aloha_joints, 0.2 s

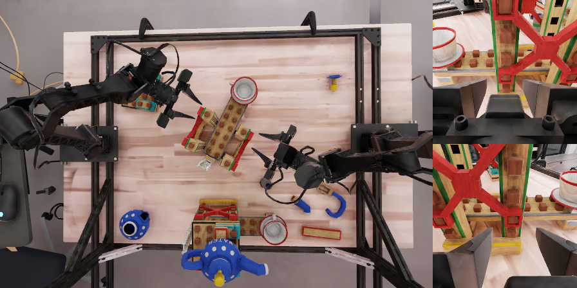R joints 17 97 24 46 42 19, 2 -84 88, 43 83 -35, 89 -46 -1, 46. L joints 41 97 37 9 58 -134, 107 113 97, -42 -82 -40, -89 46 -2, 46. Camera -2 8 850, 0 5 -100, 0 -100 -5
[0.721, 1.686, 0.654, 0.155, 1.019, -2.331, 0.57, 0.304, 1.690, 0.416, 0.802, 0.726, 0.335, 0.58]

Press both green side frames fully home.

[0.684, 1.544, 0.612, 0.048, 0.909, -2.386, 0.52, 0.281, 1.623, 0.297, 0.867, 0.567, 0.260, 0.52]
